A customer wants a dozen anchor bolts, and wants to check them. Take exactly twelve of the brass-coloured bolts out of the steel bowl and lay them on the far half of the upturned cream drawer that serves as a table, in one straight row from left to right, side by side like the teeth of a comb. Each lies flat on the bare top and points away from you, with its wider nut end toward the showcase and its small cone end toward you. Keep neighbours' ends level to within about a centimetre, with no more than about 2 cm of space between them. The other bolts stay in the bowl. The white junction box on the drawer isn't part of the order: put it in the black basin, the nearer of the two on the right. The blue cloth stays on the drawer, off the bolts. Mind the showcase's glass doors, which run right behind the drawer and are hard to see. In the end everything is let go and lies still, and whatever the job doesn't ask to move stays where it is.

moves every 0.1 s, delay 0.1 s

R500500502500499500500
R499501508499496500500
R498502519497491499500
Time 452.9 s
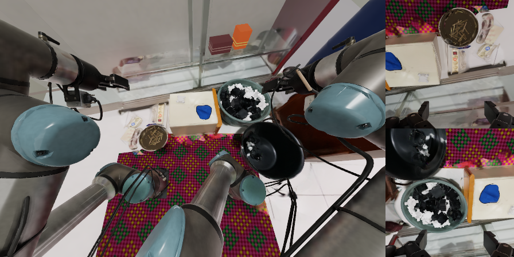C567 R584588325500588547400499501088 L430586329501588548400501500087

R495504532495486498500
R491508547492480497500
R484515563490474496500
R474524579489468495500
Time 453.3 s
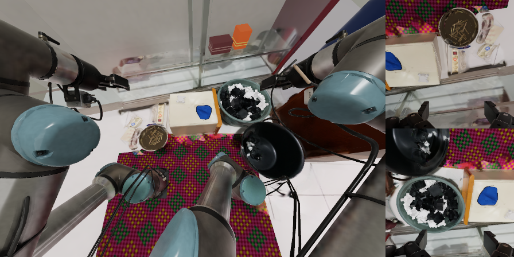C567 R583589332496590543400500491088 L430586329501588548400501500087

R461535593488464494500
R444549604487460493500
R451542583490468494500
R435554587489466493500
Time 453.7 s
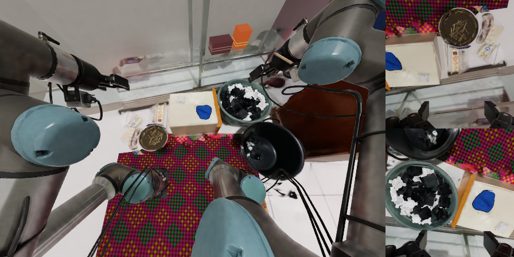C567 R575596353490594532407502463088 L430586329501588548400501500087

R417568588489463492500
R430557570492470494500
R410572573491467492500
R430556552494475494500
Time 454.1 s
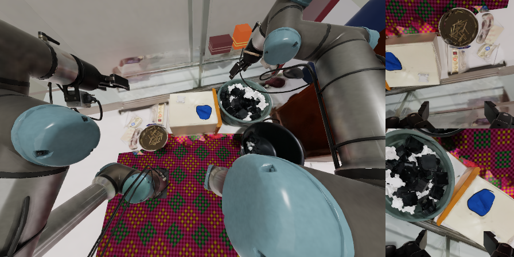C567 R559610373488597520421503439088 L430586329501588548400501500087

R409572554493471493500
R388589552492467491500
R405575541493473493500
R388589536493470492500
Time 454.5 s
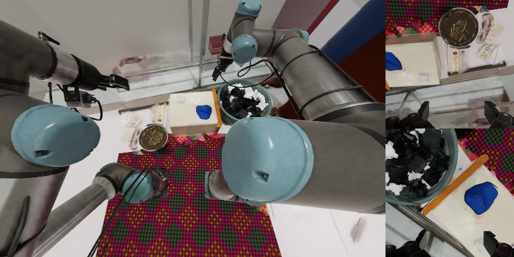C567 R538627386490599511438503422088 L430586329501588548400501500087

R416567523495478494500
R402580518495475493500
R392589511495473492500
R412573506496478494500
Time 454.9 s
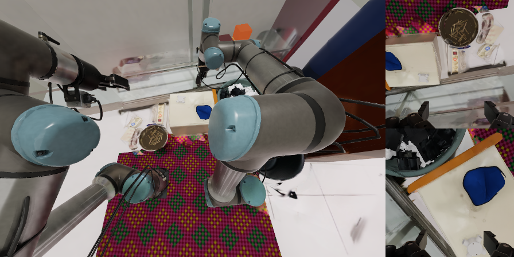C567 R515645393494600504457501410088 L430586329501588548400501500087

R407579500496477493500
R412576494496478494500
R419571491496480494500
R435558491497484495500
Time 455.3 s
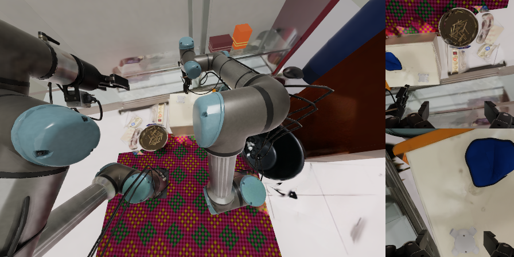C567 R492664394499600500475500403088 L430586329501588548400501500087

R456540493498489497500
R474524495499494498500
R486513497499497499500
R493507499
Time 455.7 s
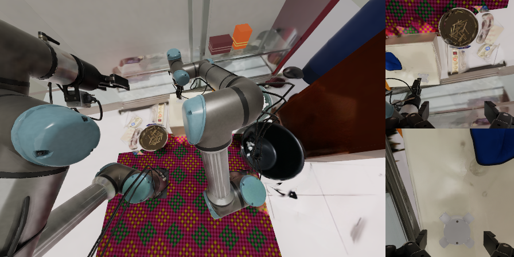C567 R480675392502600498485498401088 L430586329501588548400501500087

R497503500
R499502500
hold
hold
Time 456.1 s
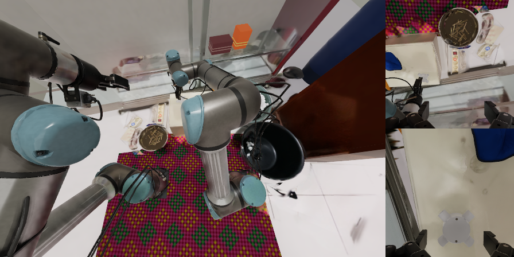C567 R479676392503600498486498401088 L430586329501588548400501500087

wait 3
R499504499501500500494
R498509498501500500494
R497513498501501500489
R496516497500501500489
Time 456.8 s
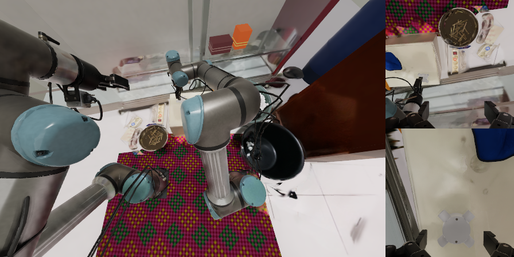C567 R479677392503600498486498401086 L430586329501588548400501500087

R496517497500502500490
R497517497500501500492
R498516498500501500494
R498515498
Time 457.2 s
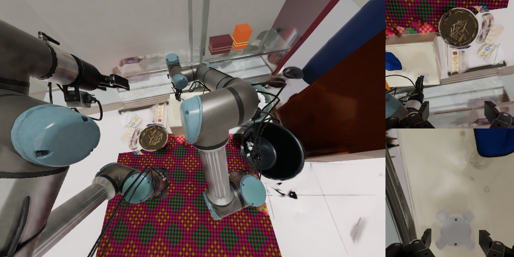C567 R478681391503600498485499401076 L430586329501588548400501500087

R499513499
R499512499
R500511499
R500511499
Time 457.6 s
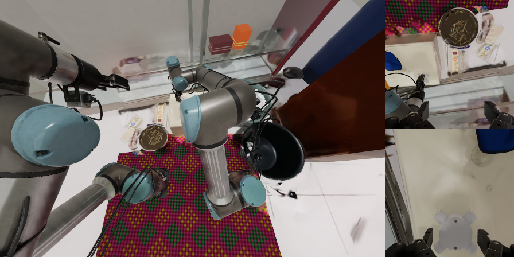C567 R478684391503600498485499401073 L430586329501588548400501500087

R500510499
R500509499
R500508499500500500495
R500506499500500500495
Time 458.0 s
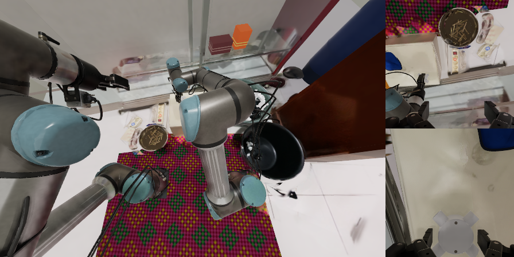C567 R478686391503600498485499401073 L430586329501588548400501500087

R500505499500500500460
R500503500500500500460
R500502500500500500460
R500502500500500500460
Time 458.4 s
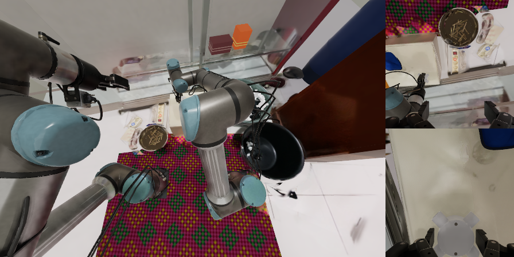C567 R478687391503600498485499401063 L430586329501588548400501500087

R500501500500500500460
R500501500500500500460
R500496500500500500460
R500491500500500500460
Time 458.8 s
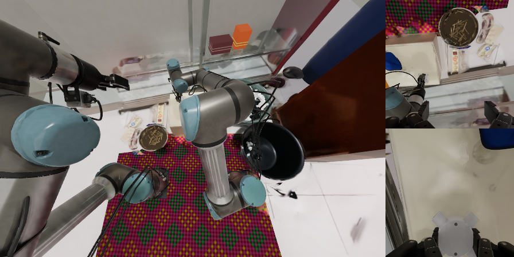C567 R478687391503600498485499401052 L430586329501588548400501500087

R500477500
R499463500
R507444497
R514432492
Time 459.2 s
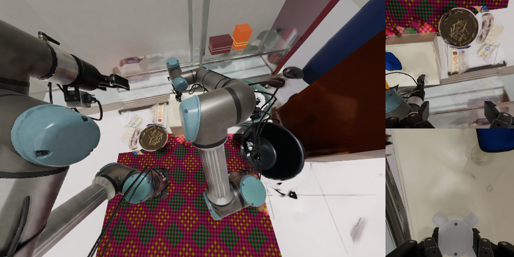C567 R478684391503600498485498401052 L430586329501588548400501500087

R529428484
R541427478
R544438475
R543447475
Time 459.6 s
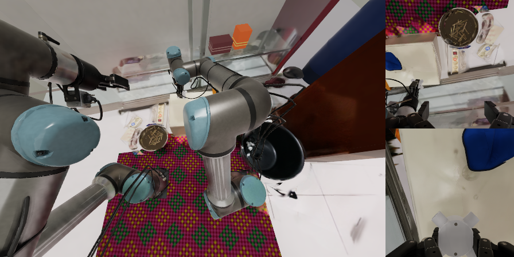C567 R483667388503600498485498401052 L430586329501588548400501500087

R534461480
R526471485
R517481490
R510488494
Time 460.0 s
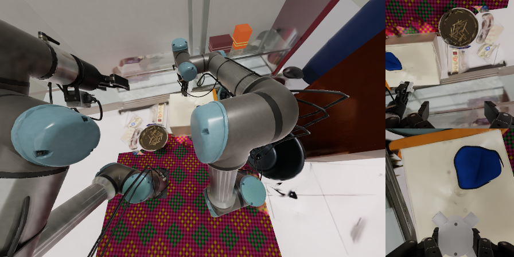C567 R492657382503600498485498401052 L430586329501588548400501500087

R506493497
R503496498
R502497499
R501498500
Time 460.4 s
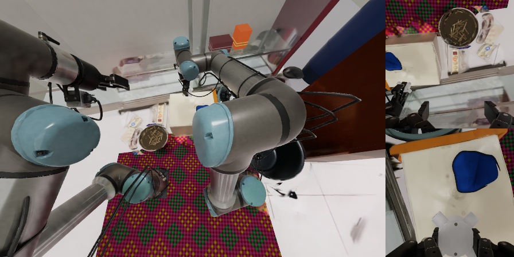C567 R494655382503600498485498401052 L430586329501588548400501500087

hold
hold
R504500502500502500490
R518501505500507500490
R540502510500514500490
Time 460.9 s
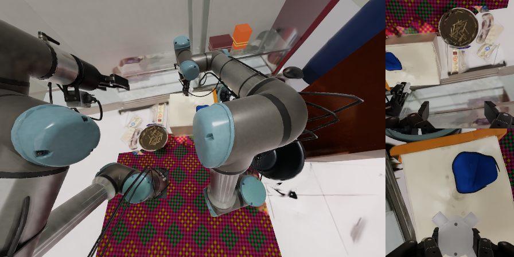C567 R494655382503600498485499401052 L430586329501588548400501500087

R568504515500524500490
R597505518501534500490
R625507517501544500490
R604506512501536500490
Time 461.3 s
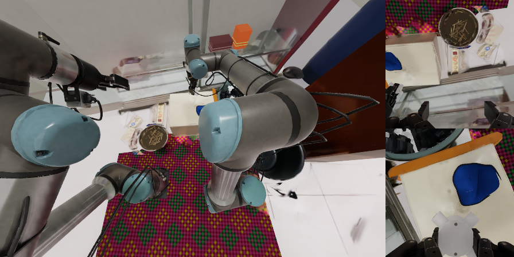C567 R509655385503600498468499405052 L430586329501588548400501500087

R623507506501543500490
R641509497501550500490
R615507496501541500490
R636509485501549500490
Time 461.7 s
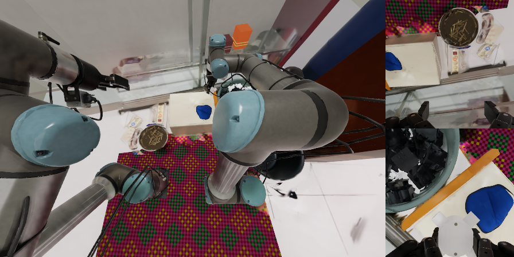C567 R538657387502600498436499423052 L430586329501588548400501500087

R601507486501537500490
R624509473501547500490
R645511457501557500490
R620509461501548500490
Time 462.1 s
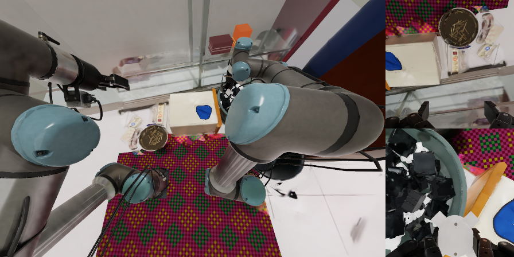C567 R572659382501600498410500455052 L430586329501588548400501500087

R636511444501557500490
R598509455501542500490
R613511437501552500490
R623514418501560500490
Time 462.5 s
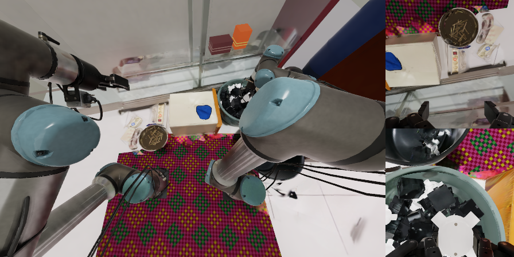C567 R601661370500600498400500497052 L430586329501588548400501500087

R600511430500550500490
R606514411500558500490
R575510433500543500490
R580512415501551499490
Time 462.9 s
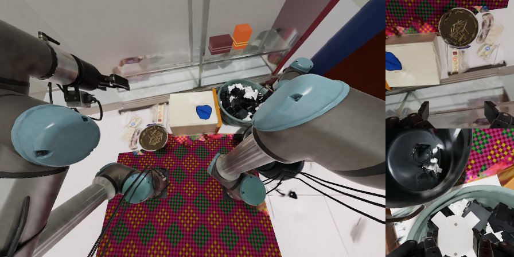C567 R625664354500600498407500536052 L430586329501588548400501500087

R581514400501557499490
R564512417501547499490
R563514404501552499490
R557515398501555500490
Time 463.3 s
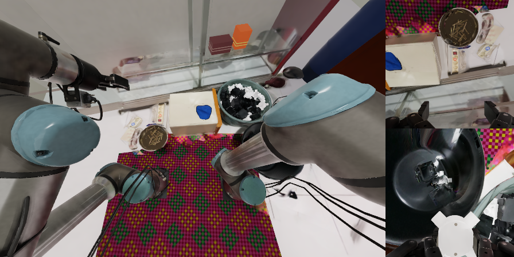C567 R643667333500600499430501571052 L430586329501588548400501500087

R552516391501558500490
R545516390501558500490
R535515397500555500490
R525513410500548500490
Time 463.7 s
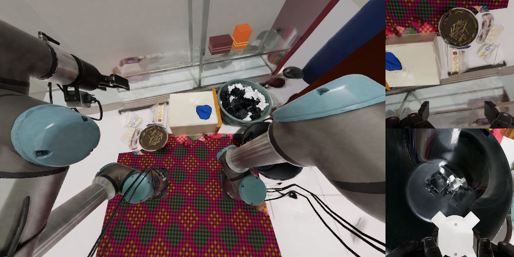C567 R656670308500600500469500595052 L430586329501588548400501500087

R517511427500539500490
R510508447500528500490
R506506466500518500490
R503504481500510500490
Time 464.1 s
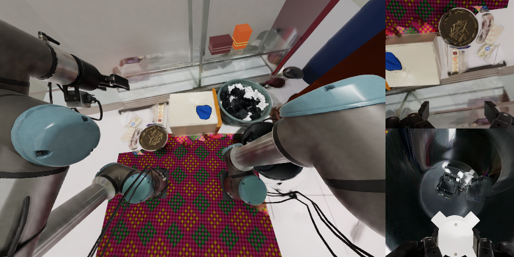C567 R661673289500600500503500600052 L430586329501588548400501500087

R502502491500505500490
R501501496
hold
hold
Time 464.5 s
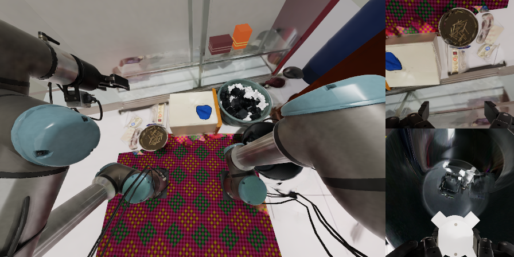C567 R662673285500600500510500600052 L430586329501588548400501500087

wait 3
R502505501
R506518501
R511538502
R515560503
R516581504
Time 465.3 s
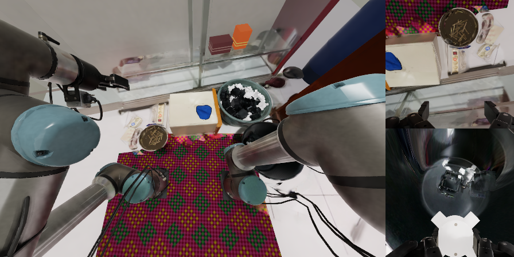C567 R663677286500600500510500600052 L430586329501588548400501500087

R513598503
R507609502
R499614500
R491611498
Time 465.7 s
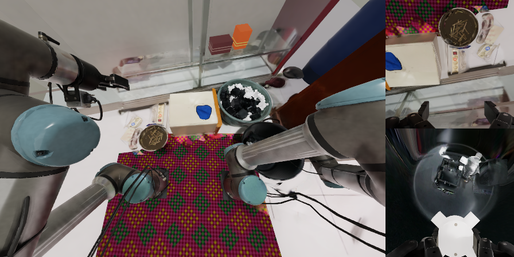C567 R667702286500600500510500600052 L430586329501588548400501500087

R484601497
R481585496
R483563497
R487541498
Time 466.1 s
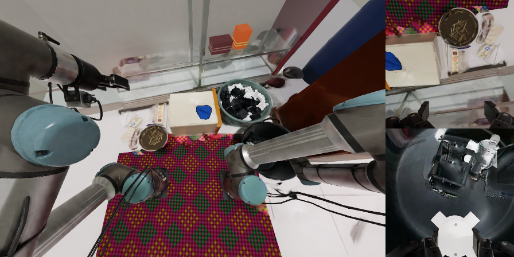C567 R664723286500600500510500600052 L430586329501588548400501500087

R492524499
R495512499
R497506500
R499503500
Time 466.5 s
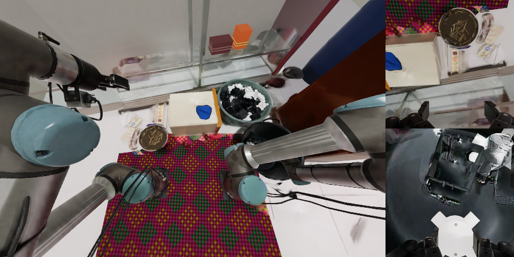C567 R662731285500600500510500600052 L430586329501588548400501500087

hold
hold
hold
hold
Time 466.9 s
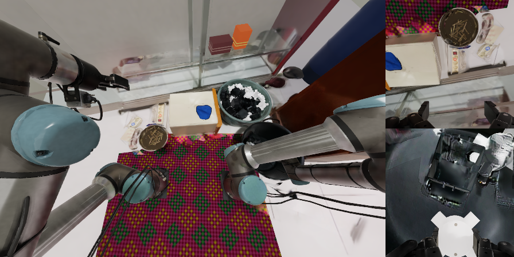C567 R662732285500600500510500600052 L430586329501588548400501500087

R501500500 L500500500500500500460
R500501500 L500500500500500500460
R500502500 L500500500500500500460
R500503500
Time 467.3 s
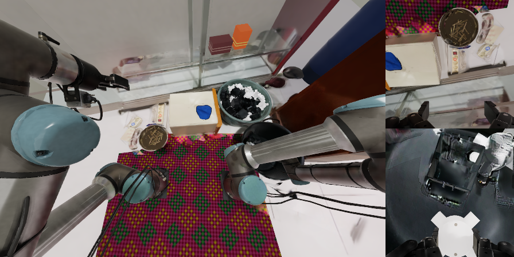C567 R662732285500600500510500600052 L430586329501588548400501500079

R500504500 L500500500500500500460
R500504500 L500500500500500500460
R500504500 L500500500500500500473
R500504500 L500500500500500500474
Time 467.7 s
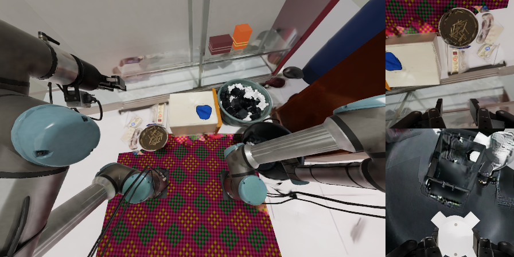C567 R662733285500600500510500600052 L430586329501588548400501500045

R500504500 L500500500500500500479
R500504500 L500500500500500500490
R500505500
R500505500
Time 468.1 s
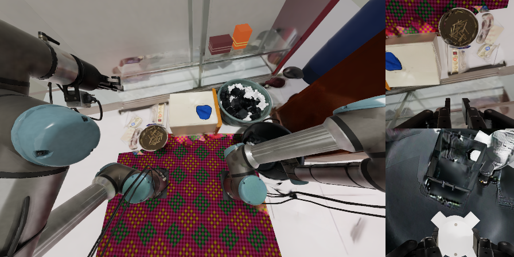C567 R662734285500600500510500600052 L430586329501588548400501500022

R500505500
R500504500
R500504500
R500504500
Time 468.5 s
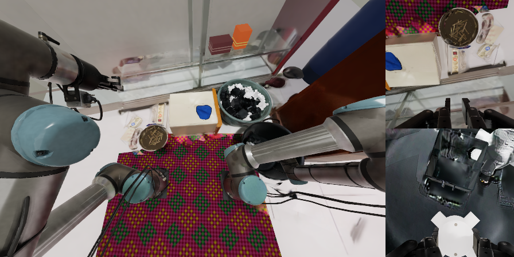C567 R662735285500600500510500600052 L430586329501588548400501500022

R500504500
R500504500
R500505500
R500500500
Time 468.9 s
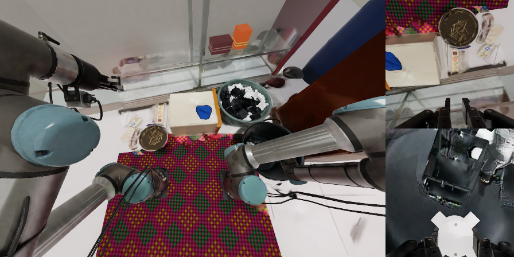C567 R662735285500600500510500600052 L430586329501588548400501500022

hold
hold
R499498500
R499497499
R499497499
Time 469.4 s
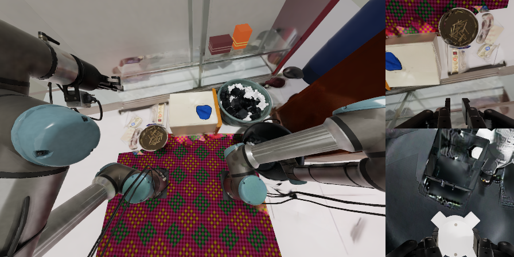C567 R662735285500600499510501600052 L430586329501588548400501500022

R500497500500500500516
R500498500500500500516
R500498500500500499516
R500499500500501499516
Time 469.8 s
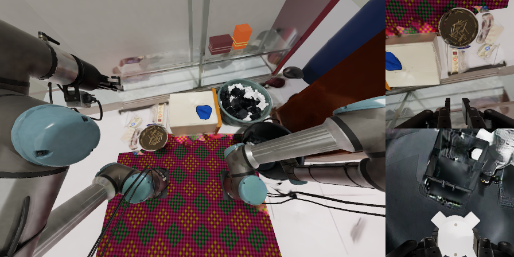C567 R662735285500600499510501600052 L430586329501588548400501500022

R500494500500501499516
R500490500
R500476500
R500464500
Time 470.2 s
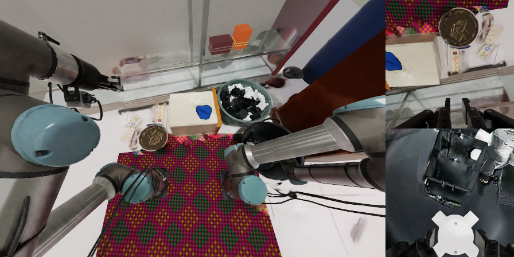C567 R662734285501600500510500599068 L430586329501588548400501500022

R497448500500500501520
R494435501500500501520
R490427502500500501520
R486421503500500500520
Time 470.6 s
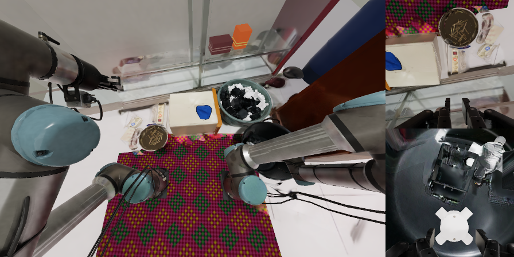C567 R661722285500600499510500599072 L430586329501588548400501500022

R483419504500500500510
R481418504
R480418504
R480418504
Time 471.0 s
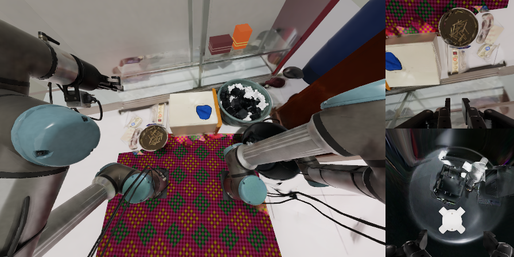C567 R658703286500600499510500599087 L430586329501588548400501500022

R480417504
R480417504
R482425504
R484433503
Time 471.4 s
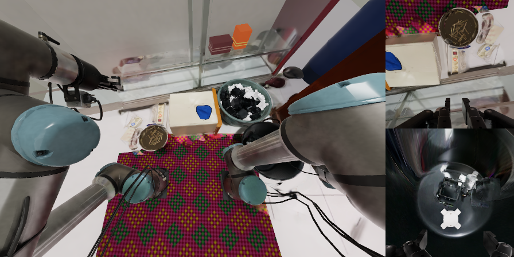C567 R654683287500600499510500599087 L430586329501588548400501500022

R488449502
R491462502
R494476501
R496485501
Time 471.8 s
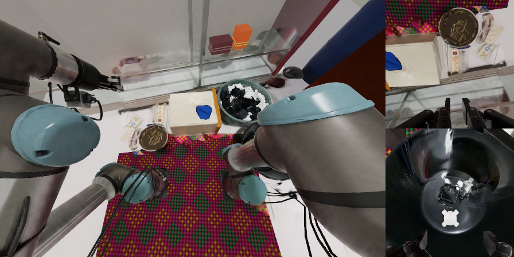C567 R650670288500600499510500599087 L430586329501588548400501500022

R498492501
R499496500
hold
hold
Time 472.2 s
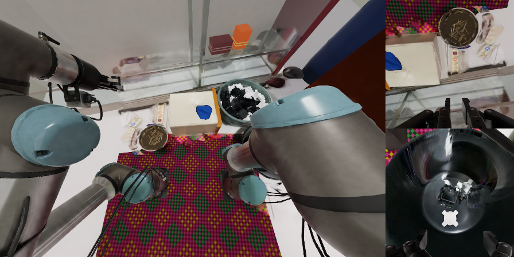C567 R650667288500600499510500599087 L430586329501588548400501500022

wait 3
L501506505
L502525518496500501500
L502555535492500502500
L501592552487500503500
L496631561483500503500
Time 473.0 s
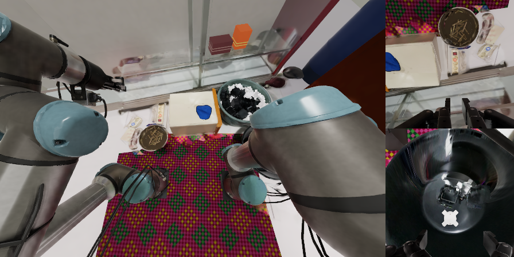C567 R650667288500600499510501599087 L430594335500589545400500500022

L495613549486500503500
L488638543483500502500
L489604527487500501500
L482632519484500501500
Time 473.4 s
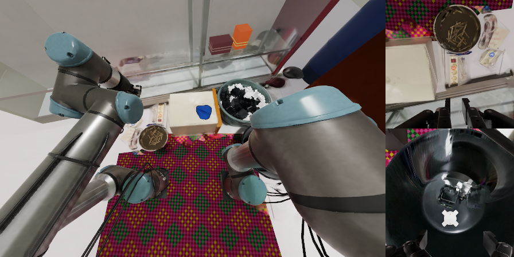C567 R650667288500600499510501599087 L429620347498594534400498500022

L485601510488500501500
L479629500484499500500
L483599496488499500500
L477622483485499499500
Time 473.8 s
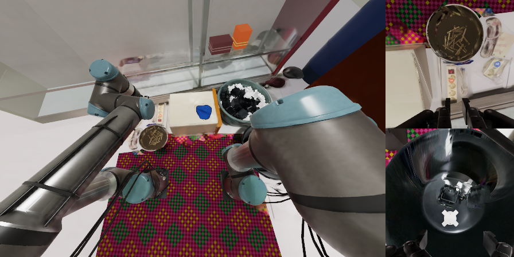C567 R650667288500600499510500599087 L425648350497597523400497500022

L474633469484499499500
L479608471487500499500
L478608461486499498500
L481594458487499498500
